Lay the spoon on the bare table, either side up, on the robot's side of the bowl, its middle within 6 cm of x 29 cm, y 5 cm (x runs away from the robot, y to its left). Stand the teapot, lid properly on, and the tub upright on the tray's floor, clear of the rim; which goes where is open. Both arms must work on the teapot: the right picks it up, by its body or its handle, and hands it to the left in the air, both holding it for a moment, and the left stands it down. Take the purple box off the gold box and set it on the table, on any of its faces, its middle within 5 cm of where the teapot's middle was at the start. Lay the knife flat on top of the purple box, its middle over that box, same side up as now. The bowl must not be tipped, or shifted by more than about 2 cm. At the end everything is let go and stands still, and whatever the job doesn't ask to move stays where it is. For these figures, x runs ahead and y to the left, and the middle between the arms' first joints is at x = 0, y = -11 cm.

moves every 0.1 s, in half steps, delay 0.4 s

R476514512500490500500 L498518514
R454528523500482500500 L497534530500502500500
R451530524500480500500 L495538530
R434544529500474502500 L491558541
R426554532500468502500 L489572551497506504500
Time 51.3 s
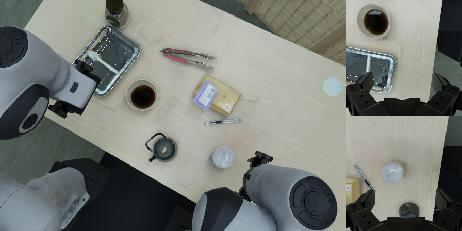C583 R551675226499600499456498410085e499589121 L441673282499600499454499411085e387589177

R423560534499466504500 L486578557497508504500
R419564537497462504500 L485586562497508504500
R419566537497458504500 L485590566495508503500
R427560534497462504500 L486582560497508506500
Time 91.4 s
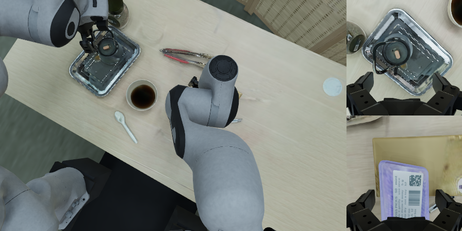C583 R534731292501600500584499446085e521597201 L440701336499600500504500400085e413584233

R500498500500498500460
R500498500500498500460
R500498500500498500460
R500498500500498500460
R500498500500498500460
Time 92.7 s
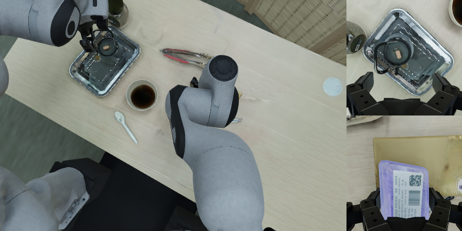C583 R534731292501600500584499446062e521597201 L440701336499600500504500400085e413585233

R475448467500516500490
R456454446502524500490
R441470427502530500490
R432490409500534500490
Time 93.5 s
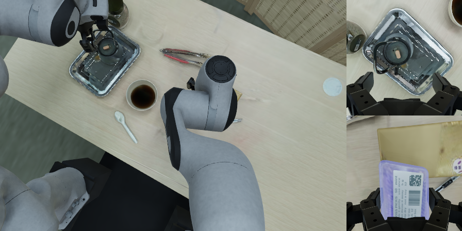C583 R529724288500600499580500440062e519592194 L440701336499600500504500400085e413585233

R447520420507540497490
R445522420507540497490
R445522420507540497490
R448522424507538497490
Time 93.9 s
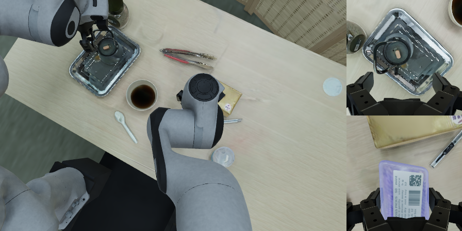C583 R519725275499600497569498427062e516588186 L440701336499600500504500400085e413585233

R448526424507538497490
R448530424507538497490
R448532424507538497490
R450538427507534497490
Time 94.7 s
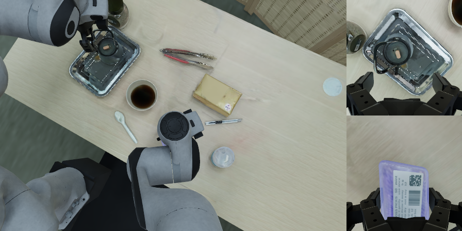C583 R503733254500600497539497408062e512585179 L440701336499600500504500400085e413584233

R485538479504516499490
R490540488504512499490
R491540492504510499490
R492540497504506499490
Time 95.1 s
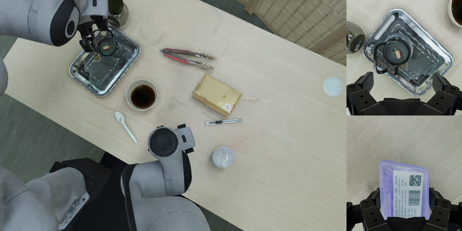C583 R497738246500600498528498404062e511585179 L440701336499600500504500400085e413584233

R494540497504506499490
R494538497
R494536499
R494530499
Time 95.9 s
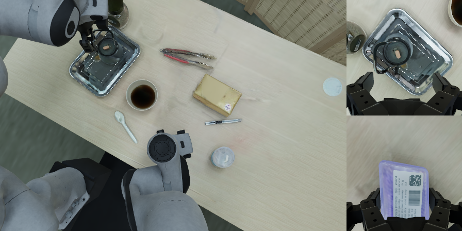C583 R496744244499600498523498403062e509587185 L440701336499600500504500400085e413584233

R495514505
R498514502
R500512500
R502508500
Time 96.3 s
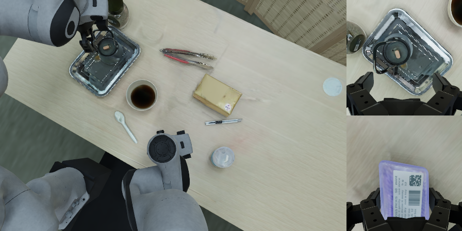C583 R496745244499600498523499403062e509588186 L440701336499600500504500400085e413584233

hold
hold
R500496502
R500496502
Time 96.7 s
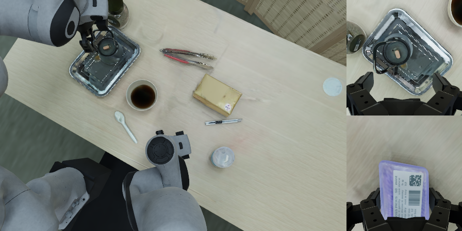C583 R495747244500600500522500402062e509589188 L440701336499600500504500400085e413584233

R500496502
R500496502
R500496502
R500496502
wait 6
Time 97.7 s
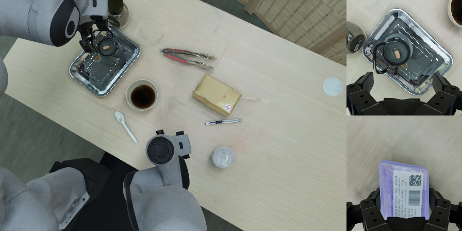C583 R495747244500600500521500402062e508589188 L440701336499600500504500400085e413584233

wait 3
R500496498498500500523
R500496498498500500523
R500496498498500500523
R500496498500500500518
R500472498500500500506
R500448498
R528426513
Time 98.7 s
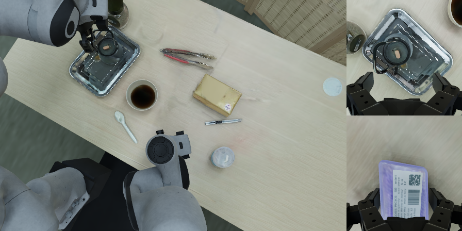C583 R496747244500600500521500402073e508589188 L440701336499600500504500400085e413584233

R558412530502504500500
R580428542502506500500
R596450547502506502500
R598474547500504502500
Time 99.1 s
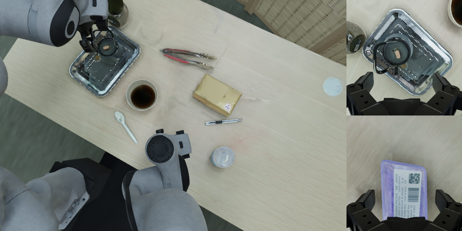C583 R496744245501600499521499402085e509588185 L440701336500600500504500400085e413584233

R571494534
R565504535497502504500
R564508539497504504500
R573510547
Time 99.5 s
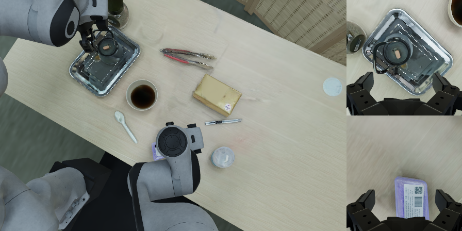C583 R506732250501600501517500401085e513584175 L440701336500600500504500400085e413584233

R562516541
R567522546497504504500
R565526546497504504500
R563526545497504504500
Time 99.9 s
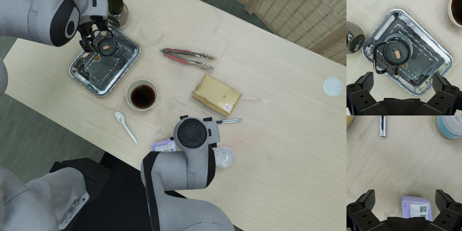C583 R517729255502600501514501401085e515584175 L440701336500600500504500400085e413584233

R560526543
R545526534
R536526528
R528526525497500506500
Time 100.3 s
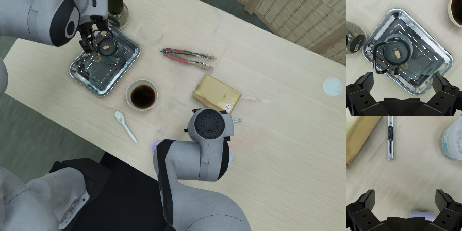C583 R527728261502600501511501401085e517585177 L440701336500600500504500400085e413584233

R525526522
R523526520
R523526520
R521526518
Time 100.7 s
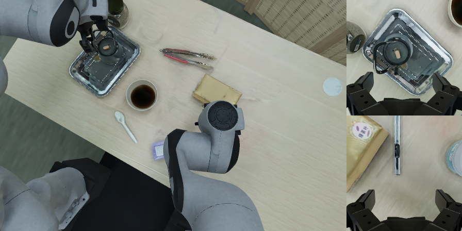C583 R534728265502600501509501400085e519586181 L440701336500600500504500400085e413584233

R521526518
R521526518
R516524515
R510524512
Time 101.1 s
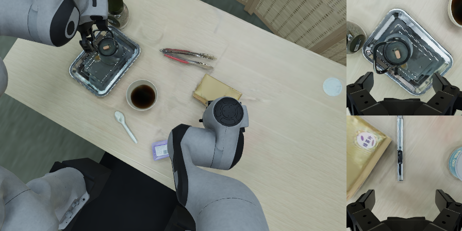C583 R537728267502600501509500400085e520587183 L440701336500600500504500400085e413584233

R505524509
R503524509
R503524509
R503522507
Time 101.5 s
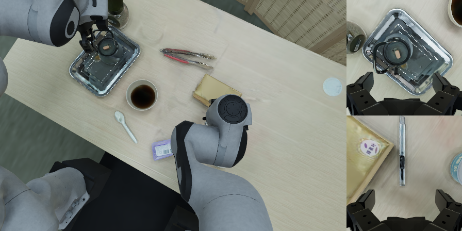C583 R540728268502600500509500400085e520587184 L440701336500600500504500400085e413584233

R505518507
R503510507
R499502504
R497496504
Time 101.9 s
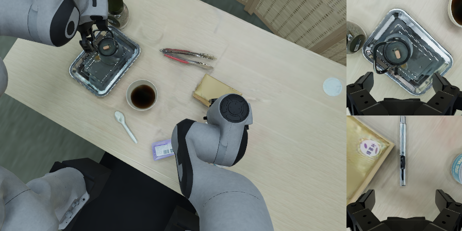C583 R540730268501600500509500400085e521588185 L440701336500600500504500400085e413584233

R496494501
R496494499
R496494499
R496494497
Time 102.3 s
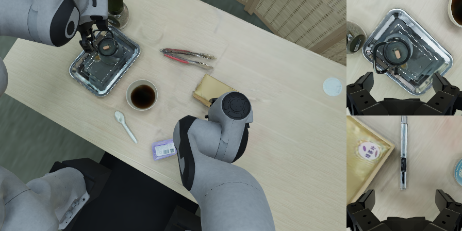C583 R541732269500600499510499400085e521589188 L440701336500600500504500400085e413584233

R499496496
R499496496
R499496494
R499496494
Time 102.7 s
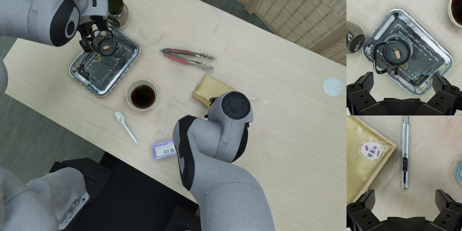C583 R540732269500600499510499400085e521589188 L440701336500600500504500400085e413584233

R499496494
R499496494
R499498494
R499498494
R499500496
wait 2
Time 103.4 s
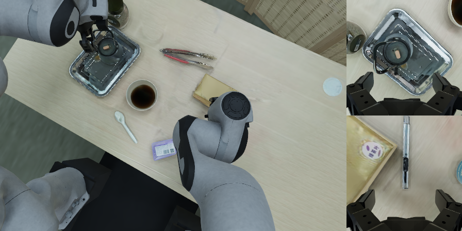C583 R540732270500600500510500400085e521589188 L440701336500600500504500400085e413584233

hold
hold
R500526502500504500460
R500546502500504500460
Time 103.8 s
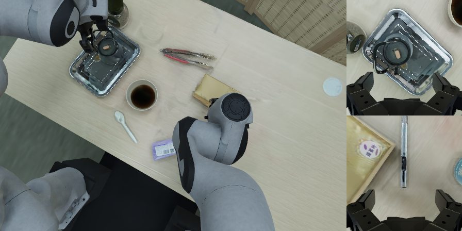C583 R540731269500600500510500400085e521589187 L440701336500600500504500400085e413584233

R500554502500504500460
R501564504498504500460
R503566507498504500475
R503560509498502500486
R502552511
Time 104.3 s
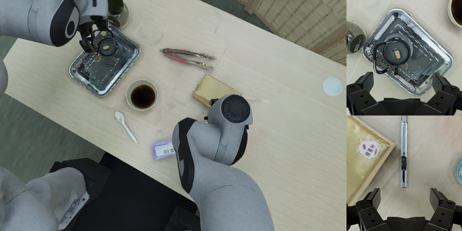C583 R540733268500600501509501400063e521589188 L440701336500600500504500400085e413584233

R502544512
R504538513
R504536515
R504534515
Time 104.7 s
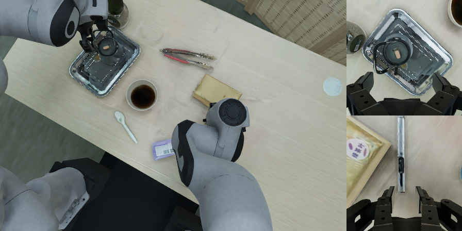C583 R540739267500600501508501400030e522591192 L440701336500600500504500400085e413584233

R503530517
R503526517
R503524517
R505522517
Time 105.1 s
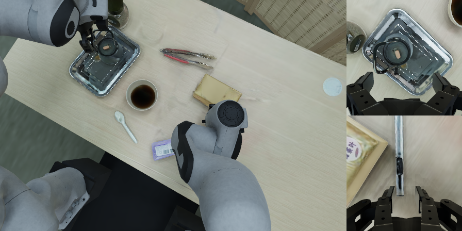C583 R540743267500600501507501400030e522593195 L440701336500600500504500400085e413584233

R505522517
R505522517
R504520515
R504518515
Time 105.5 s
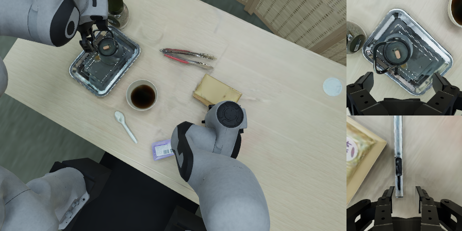C583 R540744267500600501507501400030e522594196 L440701336500600500504500400085e413584233

R504516513
R504514513
R504514513
R502512512
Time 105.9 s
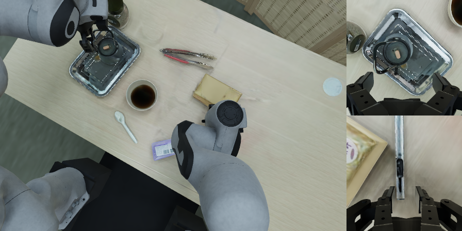C583 R540745267500600500507500400030e522594197 L440701336500600500504500400085e413584233

R502512512
R501510508
R501506504
hold
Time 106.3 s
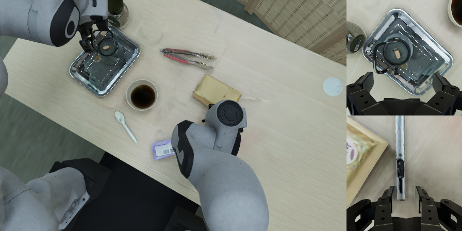C583 R540746268500600500507500400030e522595198 L440701336500600500504500400085e413584233

hold
R500496498
R500496498
R500496498
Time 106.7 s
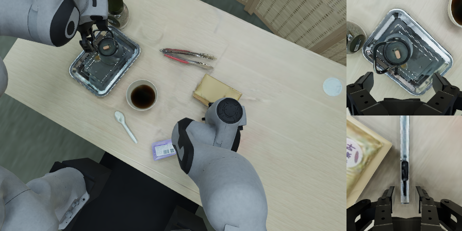C583 R540748269500600500508500400030e523596200 L440701336500600500504500400085e413584233

R500496498
R498496498
R498496498
R498496498
R498496498
R498496498
R498496498
R498496498
R498496498
R498496498
R499496496
R499498496
R499498496
R499500494
R499500494
R499500494498500500470
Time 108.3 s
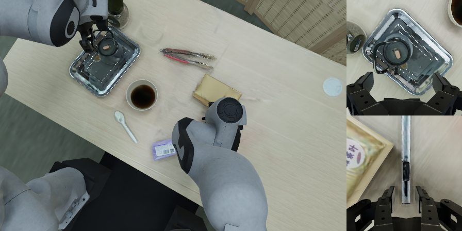C583 R540747270500600500508500400030e523596200 L440701336500600500504500400085e413584233

R499500496498500500470
R500498498500500500470
R500498500500500500485
R500500500500500500487
R500500500500500500487
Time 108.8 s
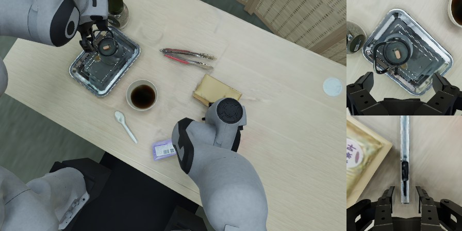C583 R540747269500600500508500400022e523596200 L440701336500600500504500400085e413584233

R500500500500500500487
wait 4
R498474500
R496450499
R464428484
R433414466
R411426452
R402442445
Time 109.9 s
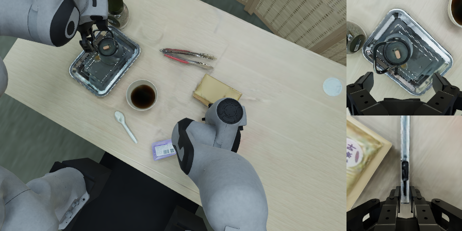C583 R540746269500600500508500400013e522595198 L440701336500600500504500400085e413584233

R408460446
R414474447
R419480452499500496490
R421484454
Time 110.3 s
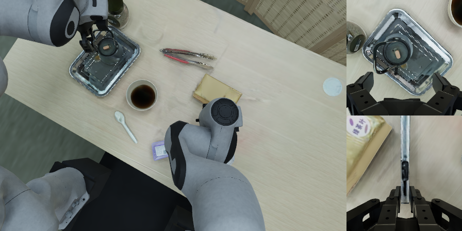C583 R531736267498600501509501400013e519590189 L440701336500600500504500400085e413584233

R418486456499498496490
R418486456
R416488457499498496490
R416490457501498494490
